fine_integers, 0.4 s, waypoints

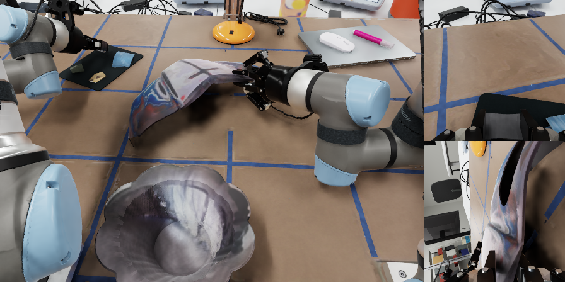R 507 -15 87, 67 65 -34, -33 -15 -93, 22. L 735 414 31, 79 -21 -58, -25 -97 1, 39. Camera -68 11 481, 68 5 -73, 6 -100 -1
50697,-1484,8678,-17452,8669,-4517,2201,73502,41395,3095,26663,-3358,13768,3864

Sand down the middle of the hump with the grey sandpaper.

50697,-1484,8678,-17494,8718,-4468,33,69558,31729,6746,25259,-3304,10491,64
